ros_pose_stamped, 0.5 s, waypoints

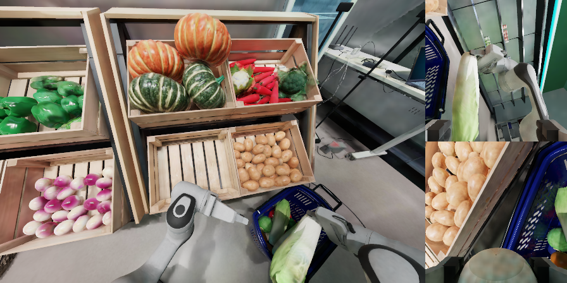R 614 -246 552, 31 64 -70, -11 -71 -70, 59. L 470 37 625, 5 -100 0, -27 -1 96, 77. Camera 357 120 1160, 58 25 -78, 43 -90 2
right_pose: {position: {x: 0.6143, y: -0.2460, z: 0.5525}, orientation: {x: -0.916, y: 0.109, z: -0.128, w: 0.364}}
right_gripper: {position: 0.0592}
left_pose: {position: {x: 0.4698, y: 0.0374, z: 0.6248}, orientation: {x: 0.702, y: -0.080, z: 0.114, w: 0.698}}
left_gripper: {position: 0.0772}

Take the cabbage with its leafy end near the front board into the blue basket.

right_pose: {position: {x: 0.7015, y: -0.3518, z: 0.4825}, orientation: {x: -0.953, y: 0.264, z: -0.126, w: 0.075}}
right_gripper: {position: 0.0182}
left_pose: {position: {x: 0.4696, y: 0.0370, z: 0.6243}, orientation: {x: 0.703, y: -0.081, z: 0.114, w: 0.697}}
left_gripper: {position: 0.0780}
